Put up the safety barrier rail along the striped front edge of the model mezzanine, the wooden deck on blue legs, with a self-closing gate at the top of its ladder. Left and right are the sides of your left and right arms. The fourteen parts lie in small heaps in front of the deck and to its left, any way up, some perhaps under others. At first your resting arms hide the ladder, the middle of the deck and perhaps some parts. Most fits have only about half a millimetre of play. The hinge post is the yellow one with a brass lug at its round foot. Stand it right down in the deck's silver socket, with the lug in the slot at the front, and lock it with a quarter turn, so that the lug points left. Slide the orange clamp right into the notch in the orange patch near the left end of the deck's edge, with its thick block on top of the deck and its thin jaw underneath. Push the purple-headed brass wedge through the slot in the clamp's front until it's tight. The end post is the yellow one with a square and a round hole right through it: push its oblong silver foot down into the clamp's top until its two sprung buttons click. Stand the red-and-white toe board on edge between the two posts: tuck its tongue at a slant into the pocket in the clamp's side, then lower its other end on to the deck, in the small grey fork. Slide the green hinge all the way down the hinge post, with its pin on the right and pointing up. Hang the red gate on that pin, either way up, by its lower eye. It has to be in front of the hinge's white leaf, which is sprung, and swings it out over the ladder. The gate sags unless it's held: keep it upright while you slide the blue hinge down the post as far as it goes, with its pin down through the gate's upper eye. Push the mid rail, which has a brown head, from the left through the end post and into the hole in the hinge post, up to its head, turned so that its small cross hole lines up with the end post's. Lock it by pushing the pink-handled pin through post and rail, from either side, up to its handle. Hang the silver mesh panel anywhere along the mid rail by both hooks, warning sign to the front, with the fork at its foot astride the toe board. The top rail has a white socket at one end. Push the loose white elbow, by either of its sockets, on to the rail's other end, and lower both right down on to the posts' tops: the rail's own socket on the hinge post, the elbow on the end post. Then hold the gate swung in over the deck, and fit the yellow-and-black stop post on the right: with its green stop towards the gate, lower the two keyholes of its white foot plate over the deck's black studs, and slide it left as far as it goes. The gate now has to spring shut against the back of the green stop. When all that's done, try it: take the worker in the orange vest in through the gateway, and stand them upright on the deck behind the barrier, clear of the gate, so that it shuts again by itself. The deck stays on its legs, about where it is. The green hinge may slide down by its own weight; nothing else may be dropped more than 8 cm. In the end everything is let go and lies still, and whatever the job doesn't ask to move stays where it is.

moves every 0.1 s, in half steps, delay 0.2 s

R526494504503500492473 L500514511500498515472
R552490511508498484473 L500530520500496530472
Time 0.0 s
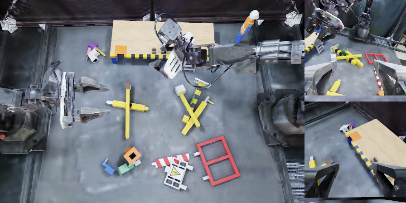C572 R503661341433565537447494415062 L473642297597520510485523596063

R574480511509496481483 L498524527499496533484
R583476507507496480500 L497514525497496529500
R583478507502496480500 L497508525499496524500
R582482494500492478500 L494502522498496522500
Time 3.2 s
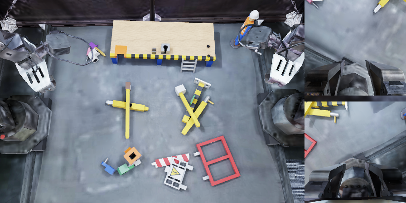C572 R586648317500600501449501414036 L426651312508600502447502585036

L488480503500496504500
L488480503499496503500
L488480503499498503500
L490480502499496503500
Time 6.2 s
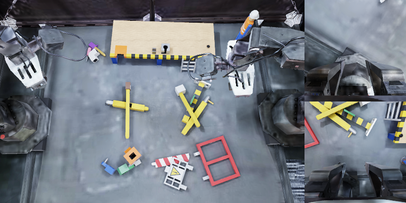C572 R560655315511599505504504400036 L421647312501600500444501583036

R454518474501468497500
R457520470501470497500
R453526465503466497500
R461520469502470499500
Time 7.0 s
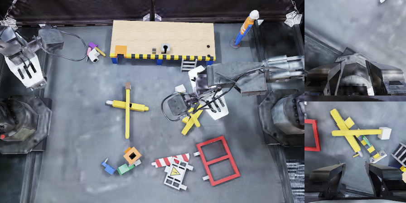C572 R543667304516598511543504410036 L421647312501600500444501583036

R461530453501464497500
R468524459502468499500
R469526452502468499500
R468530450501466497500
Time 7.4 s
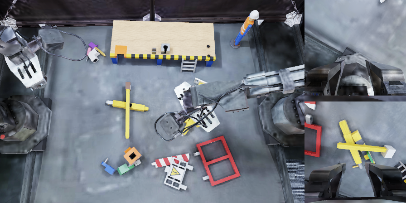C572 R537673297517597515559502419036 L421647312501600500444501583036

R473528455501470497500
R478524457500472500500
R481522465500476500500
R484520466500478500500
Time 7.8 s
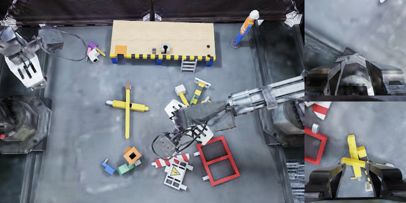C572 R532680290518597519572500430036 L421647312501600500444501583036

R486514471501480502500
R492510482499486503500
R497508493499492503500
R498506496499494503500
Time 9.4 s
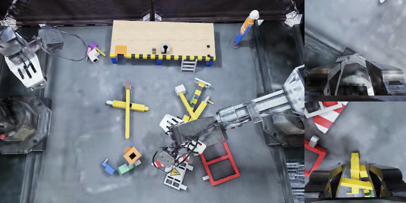C572 R530691285517596521580499440036 L421647312501600500444501583036

R499494498
R499496498
hold
hold
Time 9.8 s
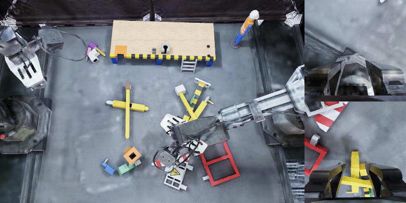C572 R530690285516596521581500441036 L421647312501600500444501583036

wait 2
R501506502
R502510504
R502514506
R503514507
R506518508
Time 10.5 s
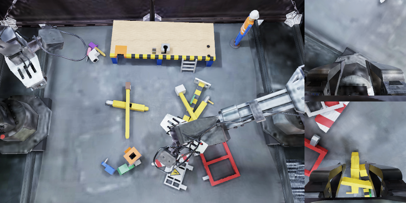C572 R530690285515597521581500441036 L421647312501600500444501583036

R506520508
R506524508
R506520508
R506522508
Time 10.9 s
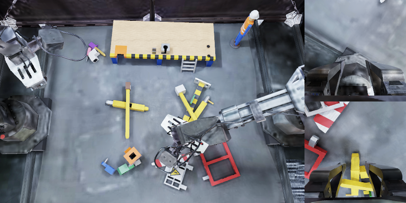C572 R530692285514597521581501442036 L421647312501600500444501583036

R506526510
R507530512
R506524510
R506518510
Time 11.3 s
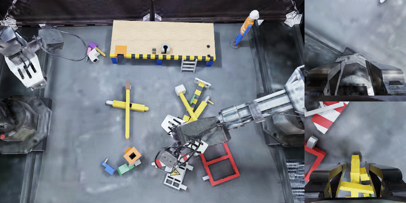C572 R530694286514597521582501442036 L421647312501600500444501583036

R506514508
R506514508
R506514508
R504514509
R503510507
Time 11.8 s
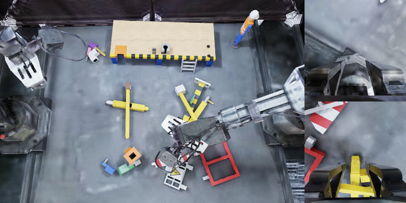C572 R531695286514597521582501442036 L421647312501600500444501583036

R502506504
hold
hold
hold
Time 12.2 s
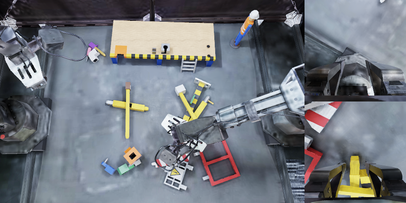C572 R531696287515597521581500442036 L421647312501600500444501583036

R499498498501500502465
R499498498501500502465
R500498500501500502478
R502498499500500500485
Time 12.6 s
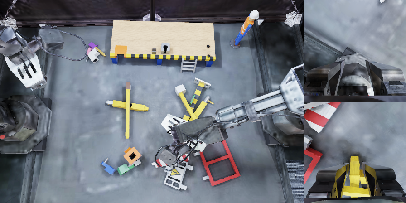C572 R531697287515596521581500441019 L421647312501600500444501583036

R502498499500500500485
R502500499500500500485
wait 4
R515492489
R531488481499500503490
R539480473
R535474470
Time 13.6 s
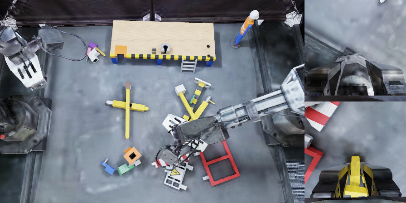C572 R533697287516596522581500441016 L421647312501600500444501583036

R524456475
R511440480498500505490
R494430492498512505490
R484426502496526506490
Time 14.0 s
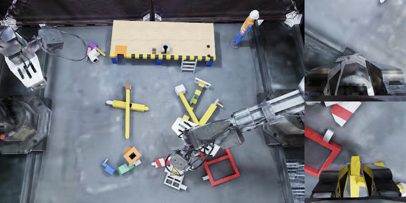C572 R539692283514597521581501441016 L421647312501600500444501583036

R468430511494536507490
R456432518493542509490
R449432523493546509490 L528502495498504490500
R447428524491546510490 L555504492498508479500
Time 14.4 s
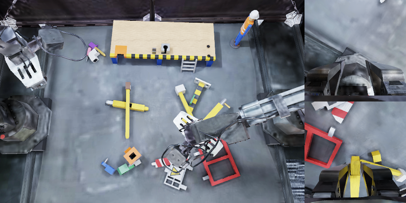C572 R537681284516597517571501429016 L421647312501600500444501583036

R453440522491540510490 L577504487497510473500
R455454523493536509490 L586502484497510471500
R462464518493530509490 L582502483495510472500
R463468520495528509490 L582496483497508471500
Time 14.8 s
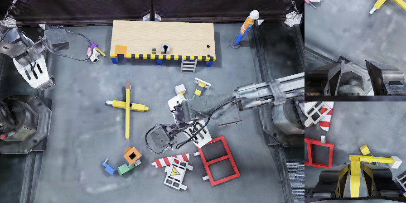C572 R531672288516598509550500413016 L430647311512599499447508584036

R464472522495530509490 L585492480496506469500
R464476522494530507490 L584492478494506470500
R464476524494530507490 L585488475493504468500
R463474526492530508490 L587484475493502468500
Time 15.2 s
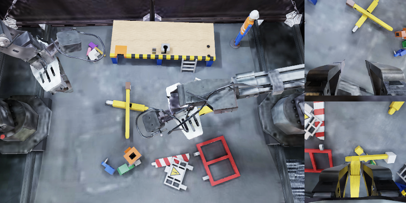C572 R526667292513599504533500406016 L444647308529596496452518586036

R465474525492528508490 L584484474494504470500
R465474530492530508490 L582480473493502468500
R465472530492532508490 L584476472492500466500
R467474529494530507490 L578478474493500468500
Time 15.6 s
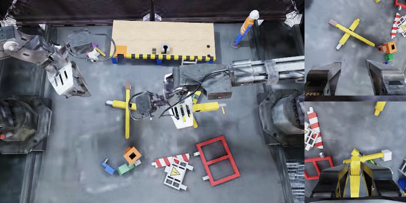C572 R522663296510600498515497401016 L458645305545589492458530585036

R468472533494530507490 L577476472492498471500
R466470534492530508490 L580472473491496469500
R468472533492528508490 L574470474490496472500
R470470536492530506490 L574468476490492470500
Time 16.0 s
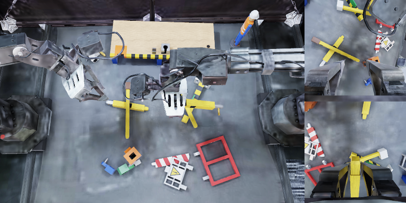C572 R518659301506600493497494400016 L471641300561579488463541583036

R467466540492534508490 L576464475489490468500
R470468536492528508490 L565468479490492472500
R472466542492530508490 L566464481490488470500
R472462546490534508490 L573460483488484466500
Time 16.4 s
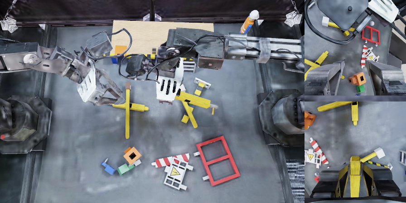C572 R514655307502599488478489403016 L484637296574566487467552579036

R475470539492528508490 L558466484491488473500
R476468542492528508490 L555466486489486474500
R475462545492532508490 L561464490488480472500
R480470534494522507490 L565462495487474469500
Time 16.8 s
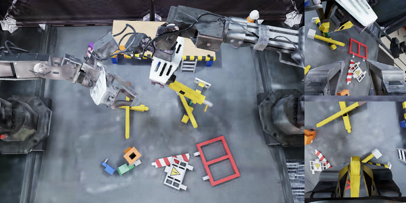C572 R511650314497599484461484409016 L494632294584553490470563572036

R485480521498510505490 L561464496485470469500
R490492506 L552470504486466471500
R489492500 L544476508487464475500
R489492500 L533486512487462479500
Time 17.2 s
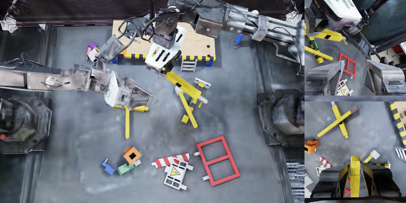C572 R510647319493598482450481415016 L504627294593537500470574560036

R489492500 L527494517487460484500
R493494499 L515502520490458487500
R496496500 L507506521493456488500
R497498499 L498512520496456491500
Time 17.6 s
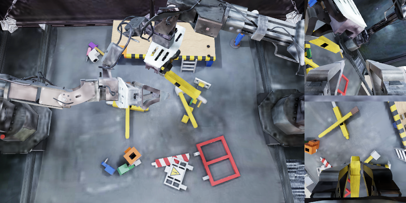C572 R509646320493598482451480415016 L510627296594528520466582546036

L493516520495456493500
L498512522497456493500
L504510520497456493500
L518504518498456490500
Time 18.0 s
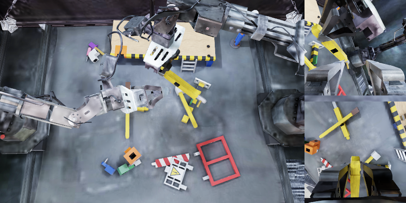C572 R509646320492598482451480415016 L510631301586525544459585532036

L528500514496458486500
L531498511496458484500
L530502505498458484500
L525508498498458484500
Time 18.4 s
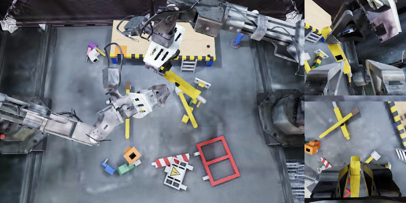C572 R509646320492598482451480415016 L514634305573523565456588517036

L521514493500460485500
L512520488500460485500
L505522487500458485500
L499524483501462487500
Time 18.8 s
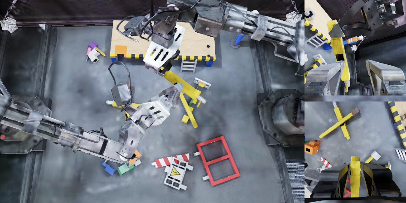C572 R508646319492598482451480415016 L518638305555519581461592504036

L495522483502468488500
L493516483502474490500
L495504487503482492500
L497496497502490495500
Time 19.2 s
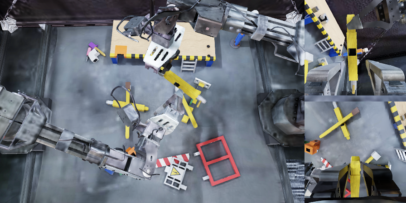C572 R508646319492598482451480415016 L519645303536516592467594496036

L500492506500496496500
L502490510500498496500
L504490514
L503490518501496497500
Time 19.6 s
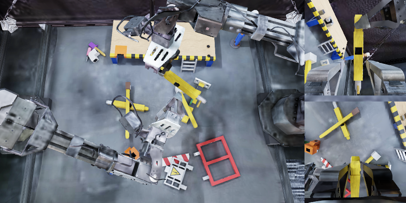C572 R508646319492598482451480415016 L518647303530515594469595495036

L504490520
L502488516
L501484508
L502482504
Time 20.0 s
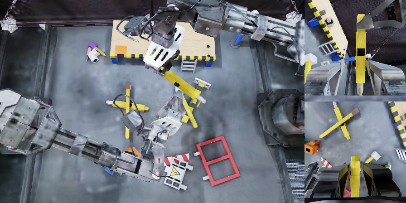C572 R508646319492598482451480415016 L519649305529515595469595494036

L502480504
L502484504
L499484503
L499486503
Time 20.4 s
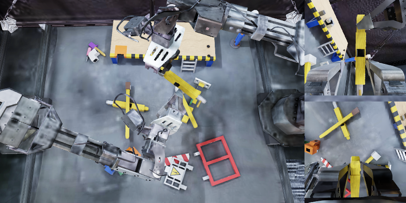C572 R508646319492598482451480415016 L519648305528515595469595494036

L498488501
L498490501
L498492501
L498496501
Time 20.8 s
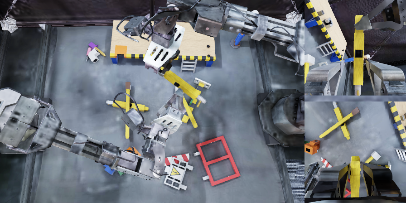C572 R508646319492598482451480415016 L519647306529515595470595495036

hold
hold
hold
L499502507
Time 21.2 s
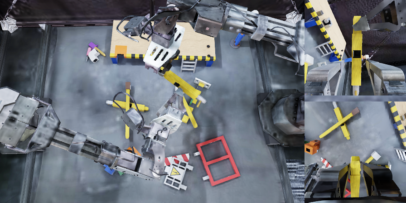C572 R508646319492598482451480415016 L519647306529515595470595494036

L499504513500498500500
L499504518
L499506518501498502500
L500506515
L502506514
L502508514
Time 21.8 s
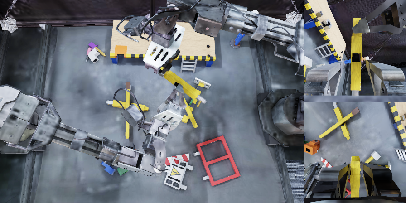C572 R508646319492598482451480415016 L519646308528515595471595494036

L501508513
L501508513
L504508514
L504508516
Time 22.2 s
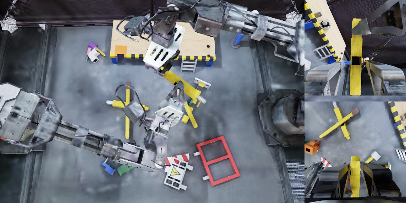C572 R508646319492598482451480415016 L520647311527515595470595494036

L501508513
L501508508
L499508503
L499508498
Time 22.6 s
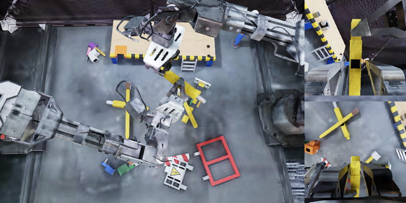C572 R508646319492598482451480415016 L520647313527515595471595494036

L497508499
L497508499
L499506498
L499504498
L501504497
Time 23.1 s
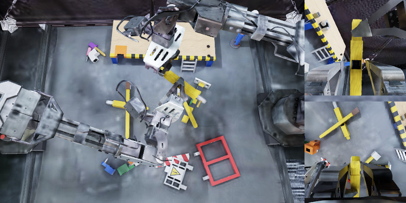C572 R508646319492598482451480415016 L520647314527515595470595494036

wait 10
L500502500501500502464
L500502500501500502464
L500502500500500500478
L498504501500500500482
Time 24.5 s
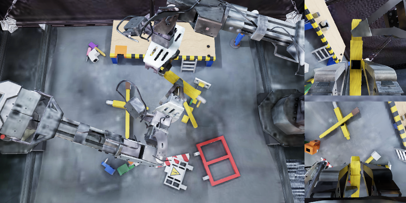C572 R508646319492598482451480415016 L520647314528514595470595495021

L498504501501500502482
L500504500500500500482
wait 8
R500498500500500500524
R500498500501500502524
R500498500500500500519
L500490500
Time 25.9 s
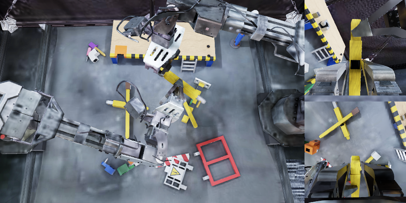C572 R508646319492598482451480415027 L520648314527514595470595494019

L500490500
L500490500
L500490500
L500490500
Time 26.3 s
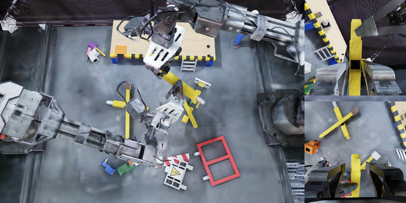C572 R509646319492598481451480415038 L520649314527515595470595494019

L500492500
L500492500
L500494500
L500494500
L500494500
L500494500
L500494500
L500496500
hold
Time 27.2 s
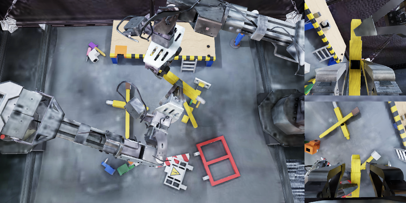C572 R508646319492598481451480415038 L520648314528514595470595495019

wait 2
R502482504
R502466506
R515454509501502502500 L500498520508498514490
R529450512 L502494540518496527490
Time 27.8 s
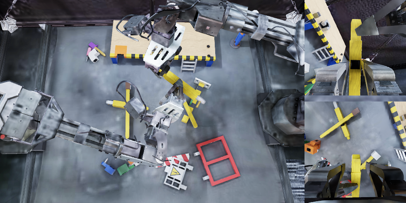C572 R508644319492598482451480415038 L520648314528514595470595495019

R553454517504510498500 L502492556520494533490
R571460520506512498500 L502496562522492532490
R563478515505510496500 L504506546516494524490
R570490512505510496500 L505510537514494522490
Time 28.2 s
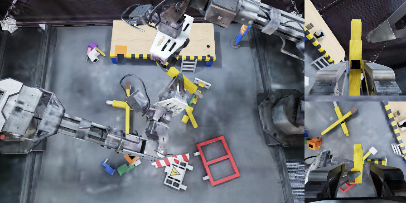C572 R514636321492598483449481416038 L520645319525509596456590503019

R577496509504512494500 L505510537514494524490
R584494509507514495500 L504508540515494526490
R587500507507514495500 L502510542515494526490
R589506506507512495500 L503510544515494526490
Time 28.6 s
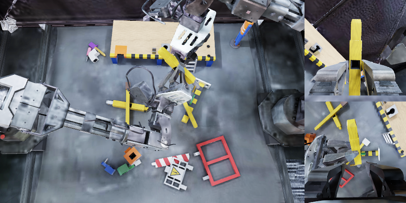C572 R526633323492599486444484418038 L520644326521504598443582509019

R586510503504512494500 L502510542515494526490
R587516501504512494500 L500510541513492527490
R587520501504512494500 L501512543513492527490
R584524500505512491500 L500510541513492525490
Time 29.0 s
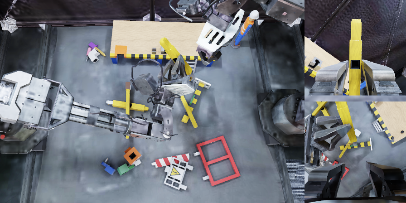C572 R540632323492599490439487422038 L519643332518498598430570514019

R584530498505512491500 L500510541513492525490
R585534495505512491500 L500510541513492527490
R582534494503512492500 L498510542513490527490
R581540492503512492500 L498510542513490527490
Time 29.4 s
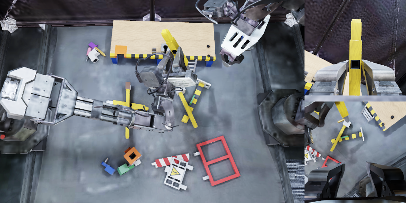C572 R555633322494600493434491425038 L519642339515493599419557516019

R580544490503512492500 L497510540513490527490
R579544491504510490500 L497510540513490525490
R578548489502510490500 L495510545514488529490
R573550489502510490500 L494510548513488531490
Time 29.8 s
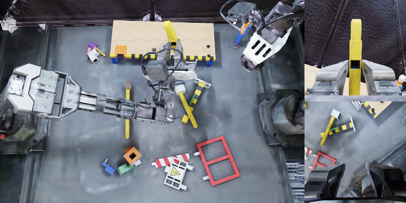C572 R569637320494600497430494429038 L518641345511487599410541516019

R556544494501508491500 L495510539510490524490
R547540493501508491500 L494510537510490524490
R543540495501508491500 L496510536511490526490
R537538495501506491500 L496512536510490524490
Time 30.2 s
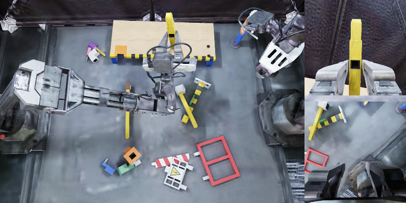C572 R580642318496600500426497432038 L516640351508482598404524512019

R522528500499504492500 L495516535508490520490
R512522502499502492500 L495520530508490518490
R505518502497502493500 L496522528507492517490
R504518500497502493500 L498520520505494511490
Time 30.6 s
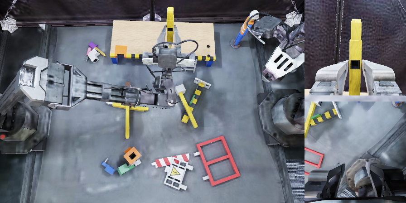C572 R585645317496600501425498434038 L515640357505477597401509508019

R503518501497502493500 L501522513502498506490
R503518501497502493500 L503526507
R503514503497502493500 L502530506
R503508503 L500534506
